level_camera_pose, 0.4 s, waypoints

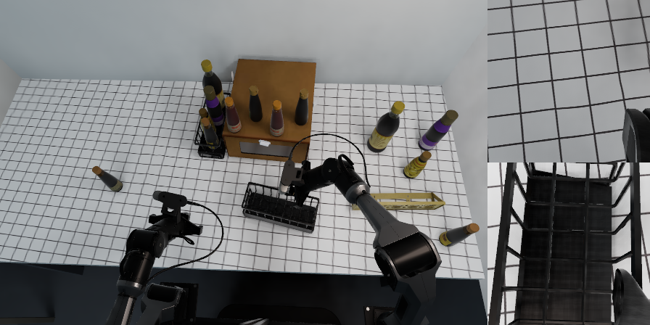R 49 911 347, -53 84 12, 26 2 97, 24. L -245 850 248, 13 85 51, 97 0 -25, 0. Camera 1029, -9 90 43, 100 10 0
R512728337447584512526502597024 L439712312513585551597500475000

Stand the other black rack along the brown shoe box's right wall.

R509737337447583514527501596024
